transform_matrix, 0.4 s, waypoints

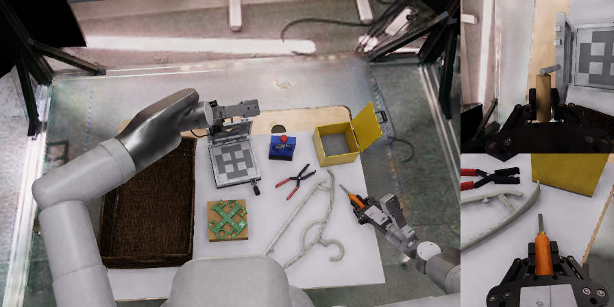R 369 -396 16, 79 48 -39, 52 -85 0, 18. L 590 4 207, 46 -25 -86, -89 -13 -44, 17. Camera 14 -5 1238, 41 -1 -91, -7 -100 -2
right matrix: 0.331 0.522 0.786 0.369 0.204 -0.853 0.481 -0.396 0.921 0.001 -0.389 0.016; gripper: 0.018
left matrix: 0.000 -0.890 0.457 0.590 -0.961 -0.126 -0.246 0.004 0.276 -0.439 -0.855 0.207; gripper: 0.017

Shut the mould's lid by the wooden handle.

right matrix: 0.333 0.519 0.788 0.369 0.200 -0.855 0.478 -0.395 0.922 -0.002 -0.388 0.016; gripper: 0.000
left matrix: 0.030 -0.931 0.363 0.537 -0.956 -0.132 -0.261 -0.004 0.291 -0.339 -0.895 0.196; gripper: 0.000
